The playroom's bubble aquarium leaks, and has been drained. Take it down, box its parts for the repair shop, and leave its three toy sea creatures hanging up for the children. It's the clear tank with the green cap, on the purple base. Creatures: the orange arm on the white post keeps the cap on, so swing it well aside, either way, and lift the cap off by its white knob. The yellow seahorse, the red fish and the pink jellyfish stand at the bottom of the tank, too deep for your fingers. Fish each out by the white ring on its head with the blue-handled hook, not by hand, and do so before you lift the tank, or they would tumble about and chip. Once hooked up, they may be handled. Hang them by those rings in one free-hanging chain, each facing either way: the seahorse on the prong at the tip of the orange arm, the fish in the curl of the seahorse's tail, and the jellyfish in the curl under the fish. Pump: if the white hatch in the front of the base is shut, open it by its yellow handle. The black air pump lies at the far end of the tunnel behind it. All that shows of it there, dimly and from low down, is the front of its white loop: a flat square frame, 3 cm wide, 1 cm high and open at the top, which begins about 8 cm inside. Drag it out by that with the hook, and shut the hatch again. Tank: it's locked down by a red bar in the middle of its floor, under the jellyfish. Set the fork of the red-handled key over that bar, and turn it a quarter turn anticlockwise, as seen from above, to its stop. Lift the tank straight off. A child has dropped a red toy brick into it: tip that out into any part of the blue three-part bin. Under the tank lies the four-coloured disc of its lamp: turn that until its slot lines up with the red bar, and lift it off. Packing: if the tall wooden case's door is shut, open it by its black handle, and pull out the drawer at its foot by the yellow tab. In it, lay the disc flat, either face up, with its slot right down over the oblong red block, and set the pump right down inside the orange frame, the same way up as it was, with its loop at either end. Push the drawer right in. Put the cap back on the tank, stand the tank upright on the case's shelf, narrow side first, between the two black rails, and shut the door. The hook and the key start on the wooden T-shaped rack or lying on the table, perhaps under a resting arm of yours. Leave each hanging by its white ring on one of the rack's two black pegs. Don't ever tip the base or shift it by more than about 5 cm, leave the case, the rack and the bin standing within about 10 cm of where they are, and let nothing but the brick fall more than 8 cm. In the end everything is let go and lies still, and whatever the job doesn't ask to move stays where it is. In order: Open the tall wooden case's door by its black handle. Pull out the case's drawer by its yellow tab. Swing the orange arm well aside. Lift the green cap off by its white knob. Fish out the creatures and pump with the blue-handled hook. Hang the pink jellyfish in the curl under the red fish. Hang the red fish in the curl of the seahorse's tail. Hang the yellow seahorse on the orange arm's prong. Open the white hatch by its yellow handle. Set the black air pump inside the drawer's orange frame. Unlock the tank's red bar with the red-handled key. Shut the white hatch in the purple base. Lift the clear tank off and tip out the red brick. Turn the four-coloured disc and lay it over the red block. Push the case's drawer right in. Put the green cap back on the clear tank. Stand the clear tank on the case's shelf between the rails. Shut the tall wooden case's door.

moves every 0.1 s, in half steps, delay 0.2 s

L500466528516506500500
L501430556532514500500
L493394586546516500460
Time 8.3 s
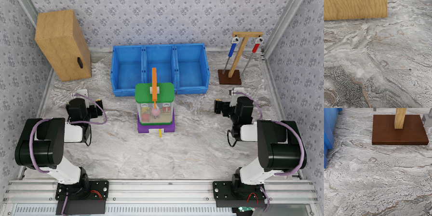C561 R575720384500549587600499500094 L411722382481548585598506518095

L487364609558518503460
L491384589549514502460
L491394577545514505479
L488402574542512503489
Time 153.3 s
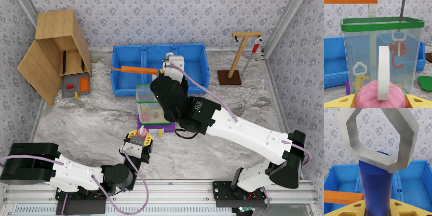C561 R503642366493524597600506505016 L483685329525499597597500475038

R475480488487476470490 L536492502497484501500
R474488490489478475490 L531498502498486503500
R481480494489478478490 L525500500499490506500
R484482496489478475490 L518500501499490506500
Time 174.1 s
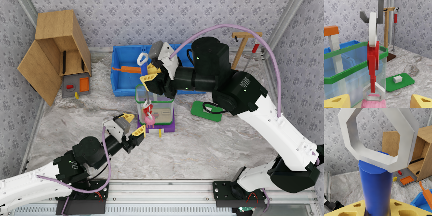C561 R485618340408526528528497596016 L480668332569503573573500431048

R500500484497492501490 L500478500503498495500
R502500485497492501490 L500478500503500495500
R502500485497492501490 L500478500503500495500
R500500484497492501490 L500478500503500495500
R500500484497492501490 L499478502503498495500
R502500485497492501490 L499478502503498495500
R502500485497492501490 L499480502503498495500
R500500484497492501490 L499480502503498495500
R500500484497492501490 L499480502503498495500
R502500485497492501490 L499480502503498495500
R502500485497492501490 L499480502503498495500
R500500484497492501490 L500482500503500495500
R500500484497492501490 L500486500
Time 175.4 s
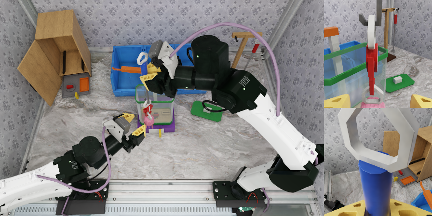C561 R485618340407527527527497596016 L480668332569502573573500431048

R502500485497492501490 L500492500
R502500485497492501490 L500494500
R500500484497492501490 L500496500
R500500484497492501490 L500496500
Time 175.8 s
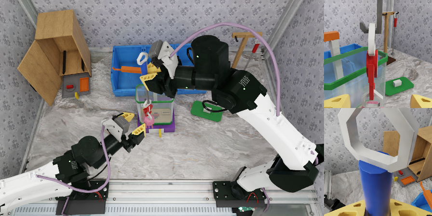C561 R485618340407527527527497596016 L480666332569500573573499431048

R500500484497492501490 L500496500
R502500485497492501490
R502500485497492501490
R502500485497494501490
R501500487497494501490
R502500488497494501490
R502500488
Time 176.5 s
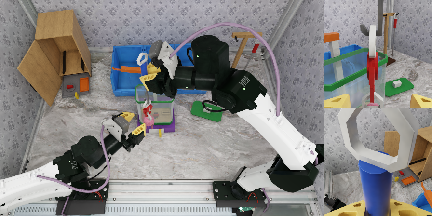C561 R484618340407527526526497596016 L480666332569500573573499431048

R502500488497494501490
R501500487499494502490
R502500488499494502490
R502500488499494502490
R502500488497494501490
R501500487497494501490
R503500483497492501490
R503500479496490503490
R503500483497492501490
R501500489499496502490
R503500490
R503500490
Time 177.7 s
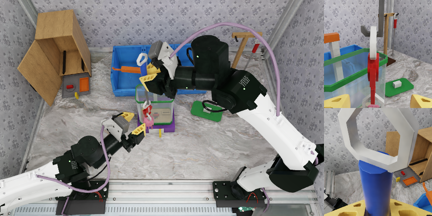C561 R484618340407526525525498597016 L480666332569500573573499431048

R504500493
R504500493
R503500490
R503500490
R502500492
R502500492
R503500490
R503500490
R502500492
R502500492
R504500493
R503500490
R505500487499496502490
R504500489
R504500493
R504500493
R503500490
R503500490
R503500490
R503500490
R503500490
R502500492
R502498492
R504494493
R506494494
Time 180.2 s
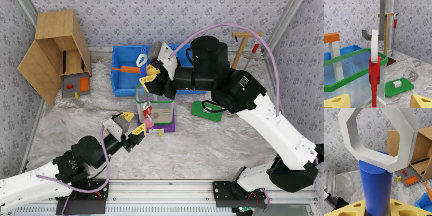C561 R484619339407527524524498597016 L480666332569500573573499431048

R505494496
R505494496
R505492496
R506490494
R509486491
R507490495
R505492496
R505492496
R505492496
R505492496
R505492496
R505492496
R504494497
R503496499
hold
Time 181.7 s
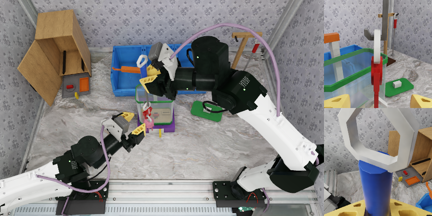C561 R484619338406526523523498597016 L480666332569500573573499431048

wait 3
L515482511504504493500
L530462519510508487500
R499496502 L540464531509508489500
L536468534508506491500
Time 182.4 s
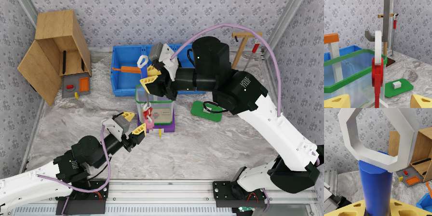C561 R485619338406527523523498597016 L481665332569499572572499431048

L522472522508506491500
L516478516507504492500
L512484516503502495500
L513490519
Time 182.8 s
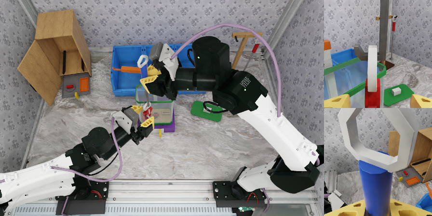C561 R485619338406526523523498597016 L487664338570498571571499430048

L508494518
L505498512
L500498504501502498500
L497502501500500500500
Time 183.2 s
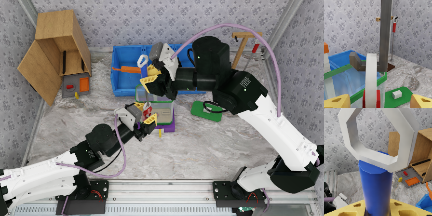C561 R485619338406526523523498597016 L489664340570499572572499430048

L496510500498500503500
L495514502
L495512502
L495514502
L495514502
L495514502
L495514502
L495514502
L495514502
L496512500
L497514498
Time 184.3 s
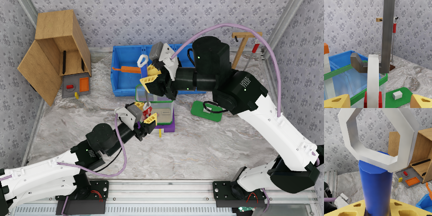C561 R485619338406526523523498597016 L489664341570498572572499430048

L497514498
L497514498
L497514498
L497514496
L497520496497500505500
L497526496496498507500
L497522496496500507500
L497516501497498505500
L495516502
L498514499
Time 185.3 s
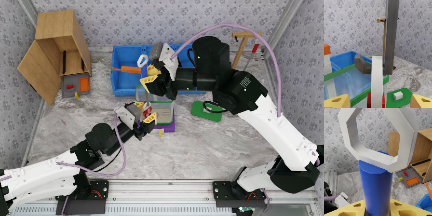C561 R485619338406526523523498597016 L489664341569498572572499431048

L498514499
L497514501
L496514500
L496514500
L497514501
L497514501
L497514501
L498514499
L497514501
L497514501
L496514500
L496520500497498505500
L496526500496498507500
L496530500495498509500
L497522498497498505500
L498514499
L497514501
L496514500
L496514500
L497514501
L497512501
L497512501
L497512501
L496512500
L497512501
L497512501
L496512500
L497512501
L497512501
L495518502
L493524501497498505500
L492528502496498507500
L497520498497498505500
L499508497499500502500
L498508499
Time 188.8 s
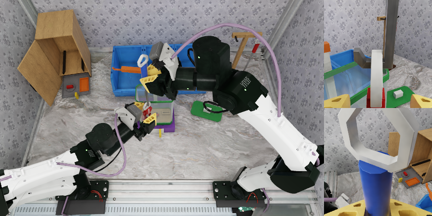C561 R485618338406526523523498597016 L489665341569499572572499431048

L497508501
L498508499
L498508499
L498508499
L499508497
L498508499
L498508499
L498508499
L498508499
L498508499
L498506499
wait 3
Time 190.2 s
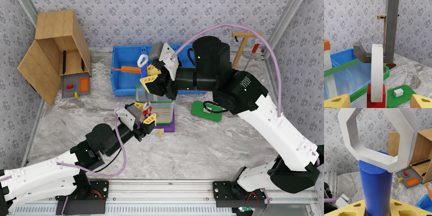C561 R485618338406526523523498597016 L488666341569499572572499431048

L500502500499500502495
L500504500499500502495
L500504500499500502490
L500504500499500502490
L500504500499500502490
L500504500499500502490
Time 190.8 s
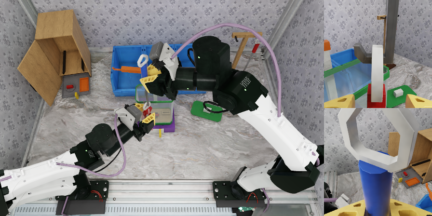C561 R485618338406526523523498597016 L488665341569499572572499431038

L500504500499500502490
L500502500499500502490
L500502500499500502490
L500500500500500500490
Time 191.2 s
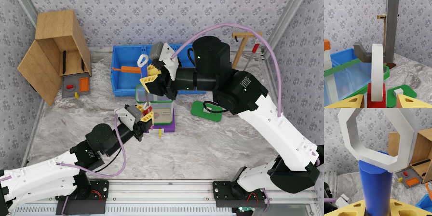C561 R485618338406526523523498597016 L488666341569500572572499431023

L500498500500500500491
L500498500500500500493
L503498499500500500494
L503498499500500500495
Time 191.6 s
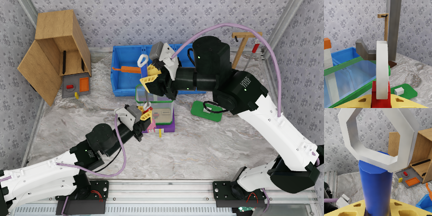C561 R485618338406526523523498597016 L488666341569500572572500431012

L503498499501500498495
L503498499500500500505
hold
hold
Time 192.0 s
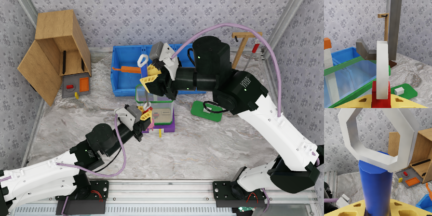C561 R485618338406526523523498597016 L488666341569500572572500431011

hold
L502472501503500495500
L503446502506500490500
L503452502506500490500
L503460502505500491500
L502472501504500493500
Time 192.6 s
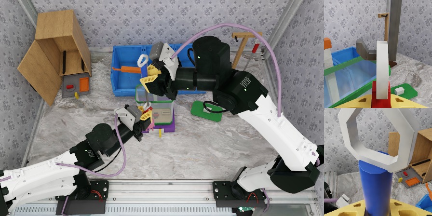C561 R485618338406526523523498597016 L488666341569500572572500431012

L502478501503500495500
L502478501503500495500
L502478501503500495500
L503478499503500495500
L503478499503500495500
L502478501503500495500
L501478503503500495500
L502478501503500495500
L503478499503500495500
L503478499503500495500
L502478501503500495500
L501478503503500495500
L502478501503500495500
L502478501503500495500
L504470500505500491500
L504460500508500491500
L503466502507500492500
L501474503504500493500
L501478503503500495500
L502478501503500495500
L503478499503500495500
L503478499503500495500
L502478501503500495500
L502478501503500495500
L502478501503500495500
L502478501503500495500
L502478501503500495500
L502478501503500495500
L502478501503500495500
L502480501503500495500
L502484501
L500492500
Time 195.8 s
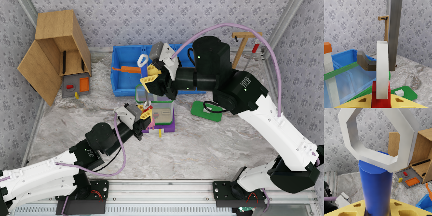C561 R485618338406526523523498597016 L488664341569499572572499431012

L500496500
L500496500
L500496500
L500496500
L502496501
L503496499
L501496498
L500496500
L500496500
L500496500
L490496510501490498500
L478496520501480498500
L479496520501480498500
L474496522501478498500
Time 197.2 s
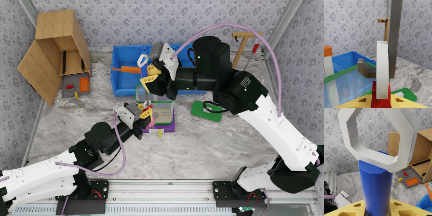C561 R485618338406526523523498597016 L488663342568498573573499432012

L474496522501478498500
L475496520501480498500
L476496519501480498500
L477496517501480498500
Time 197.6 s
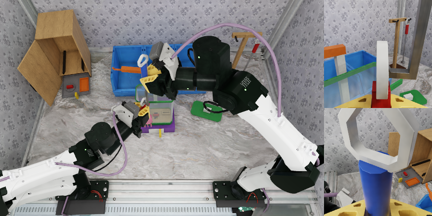C561 R485618338406526523523498597016 L485663344562499578578499438012

L477496517501480498500
L477496517501482498500
L485496510501488498500
L495496504501496498500
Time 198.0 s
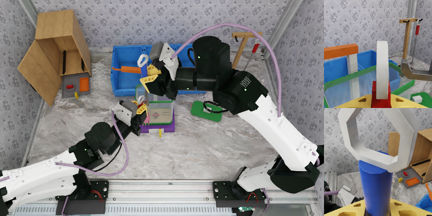C561 R485618338406526523523498597016 L483663346556499583583499444012

L498496503
L498496503
L499496502
L499496502
L497496501
L496496503
L499496502
L499496502
L499496502
L496496503
L496496503
L499496502
L499496502
R503502520500518500490 L479506493505488491500
R504502539501534503490 L460514485509476484500
R506506551500546504490 L455540470508476486500
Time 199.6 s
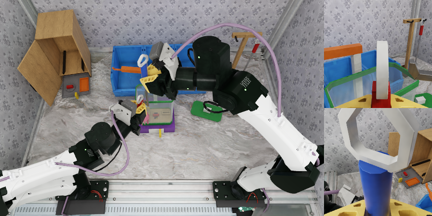C561 R485618339406526523524498597016 L482663346555498584584499445012

R505510549498548503490 L454562460506478490500
R508506539497544505490 L459558468505482491500
R510500535499542506490 L467560470503486495500
R509504537499542506490 L472566468501488498500
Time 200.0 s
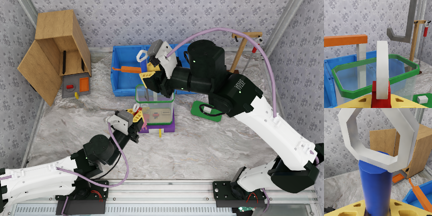C561 R484620345412526540541497591016 L479669341550494586587497450012

R510508535497542505490 L478574465498492503500
R507516541495546504490 L484580468497494510500
R503524548496550503490 L485580473498496512500
R501526551496554503490 L488554484498498508500
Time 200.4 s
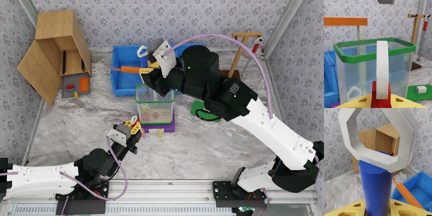C561 R485621349421525556557497582016 L477678334549493587587496451012

R503526552496556503490 L491528492
R508514551496556507490 L489508499
R513498546499558511490 L489506499
R512488544502556513490 L489510499
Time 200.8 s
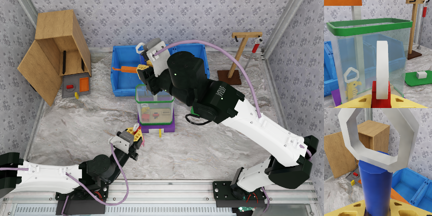C561 R484624355436526572574498567016 L477685332550497587587500450012

R511482541503554515490 L490510497
R500504537503546515490 L492510498
R490526534502540513490 L492510498
R494552519501528510490 L491510500
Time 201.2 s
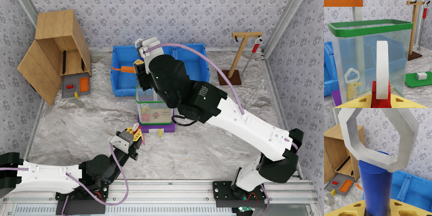C561 R483626361454524585588499547016 L477685332549497587587500451012

R503574506501518507490 L492510498
R505590496500512504490 L492510498
R505574487502510505490 L492510498
R495542476505506512490 L492510498
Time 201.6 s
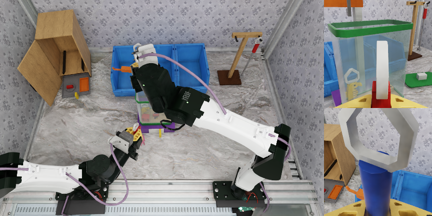C561 R481637365465525590593499536016 L477685332549496587587500451012

R488530473507506516490 L492510498
R494512478506504515490 L491510500
R496520482506504510490 L491512500
R499530486507506508490 L492512498
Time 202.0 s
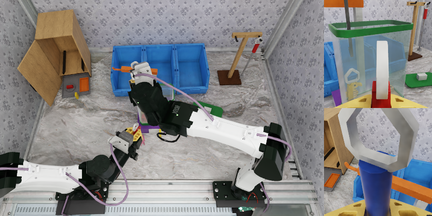C561 R478651362466526590593498536016 L477685332549496587587500451012

R502528488504506505490 L494512499
R504532489504504500490 L494512499
R504528493507504499490 L494514499
R506532494506504497490 L494514499
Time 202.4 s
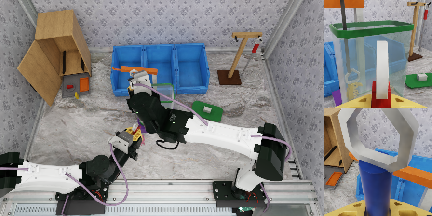C561 R476656360465523591593499536016 L477684332549496587587499451012

R507534492504502493490 L494514499
R505526491504502493490 L494514499
R507528492502502492490 L494514499
R505530491500502491490 L494514499
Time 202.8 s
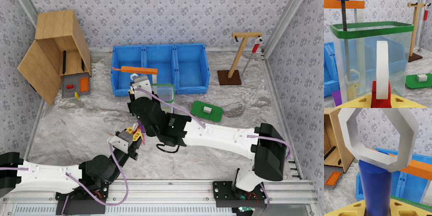C561 R476660360466521591594499535016 L477684332549496587587499451012

R506530494500502491490 L494514499
R506532494501502489490 L494514499
R506530494501502489490 L494514499
R503520495499500493490 L494514499
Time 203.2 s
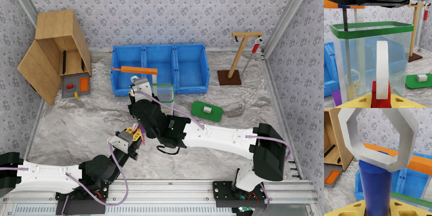C561 R476662360466521592593498535016 L477684332549496587587499451012

R501510498 L496510500
R501510498 L498504499
R501510498
R501510498
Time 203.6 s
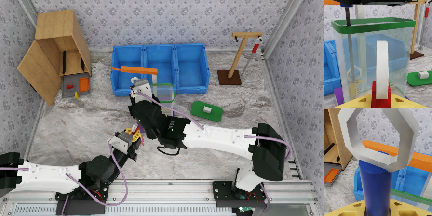C561 R477663360466521592593497535016 L476686332548497587587500452012

R501510498
R501510498
R501508498
R501508498
R501508498
R501508498
R501508498
R501508498
R501508498
R501508498
R501506498
hold
